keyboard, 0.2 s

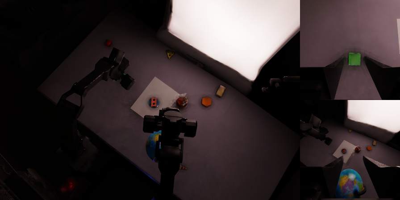R 77 990 230, 7 74 67, 99 0 -10, 50. L -141 1272 510, 21 94 25, 76 0 -65, 52. Camera 1297, 0 96 29, 100 0 0

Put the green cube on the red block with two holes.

R> x1 L> a1 x43
